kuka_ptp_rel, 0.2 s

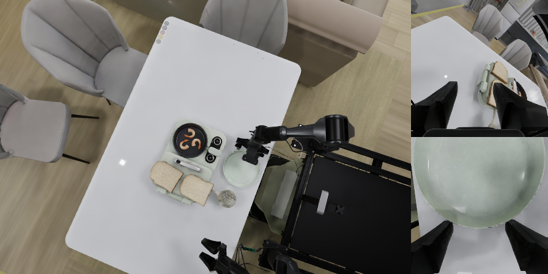R joints 23 107 -61 20 45 -82, 299 -117 25, -3 25 -97, 100 1 -3, 81. L joints 17 65 -38 -69 18 41, 345 319 234, 88 -5 -47, 23 -83 50, 56. Camera 465 22 1137, 5 -11 -99, -92 -39 0

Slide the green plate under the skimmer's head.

R: PTP_REL {A1 3.04, A2 1.54, A3 -2.37, A4 0.20, A5 -0.15, A6 2.98}
R: GRIP(81.9)
L: GRIP(56.0)
